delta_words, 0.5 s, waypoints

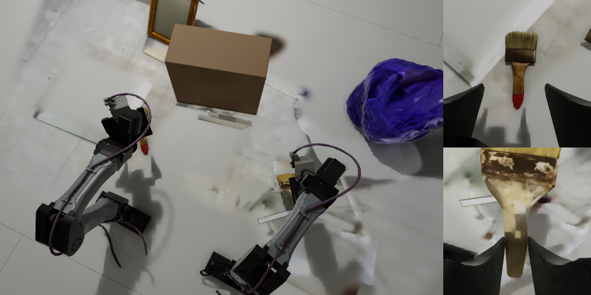R 258 1017 131, 2 99 16, 98 -5 17, 32. L -320 1036 400, -24 64 73, 95 0 32, 86. Camera 1178, 0 95 30, 100 0 0

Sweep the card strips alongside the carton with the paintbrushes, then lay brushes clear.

R right 1 down 6 near 14 ccw 2 tipleft 3 close 32 L right 0 tipaway 0 open 1
